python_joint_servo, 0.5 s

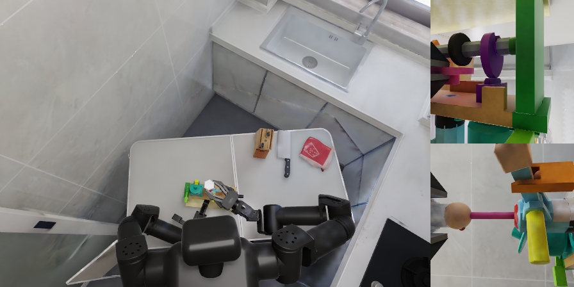R joints -44 -64 104 -131 151 27 33, 280 -14 304, 63 77 4, -77 63 2, 42. L joints -40 22 -125 -105 -162 -70 -88, 258 9 93, 89 -46 -2, 1 -3 100, 8. Camera 76 -20 1373, 35 -2 -93, -8 -100 0
right.servo_j([-0.765, -1.120, 1.815, -2.295, 2.638, 0.465, 0.585])
right.gripper.move(0.042)
left.servo_j([-0.704, 0.390, -2.182, -1.826, -2.821, -1.219, -1.531])
left.gripper.move(0.008)

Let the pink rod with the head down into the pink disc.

right.servo_j([-0.703, -1.095, 1.777, -2.238, 2.658, 0.489, 0.575])
right.gripper.move(0.030)
left.gripper.move(0.006)
